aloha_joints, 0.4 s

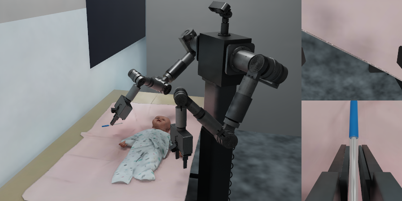R joints 145 -102 -113 -62 -8 89 28, 638 -118 87, 55 -11 -82, -8 -99 8, 7. L joints -116 -87 106 -110 -13 135 -21, 445 423 94, -3 1 -100, -2 -100 -1, 80. Camera 1019 1623 870, -31 -89 -34, -94 33 0
[-2.017, -1.521, 1.853, -1.917, -0.225, 2.351, -0.364, 1.00, 2.531, -1.782, -1.975, -1.083, -0.143, 1.559, 0.483, 0.09]

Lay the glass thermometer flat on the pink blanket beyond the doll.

[-2.017, -1.521, 1.853, -1.917, -0.225, 2.351, -0.364, 1.00, 2.652, -1.773, -1.945, -0.681, 0.114, 1.170, 0.155, 0.01]
